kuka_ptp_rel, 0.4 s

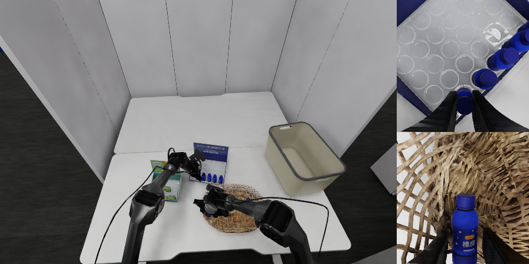R joints 48 122 -78 -9 45 80, 295 -3 42, 17 5 -98, -40 -91 -11, 34. L joints -21 138 -114 -19 52 44, 497 45 75, 22 -36 -91, -86 -52 0, 15. Camera -90 43 994, 70 -1 -72, -5 -100 -3

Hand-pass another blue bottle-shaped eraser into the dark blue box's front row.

R: PTP_REL {A1 0.03, A2 -0.14, A3 0.02, A4 0.05, A5 0.12, A6 -0.03}
R: GRIP(33.1)
L: PTP_REL {A1 -0.02, A2 0.54, A3 0.00, A4 -0.14, A5 -0.51, A6 0.20}
L: GRIP(0.0)
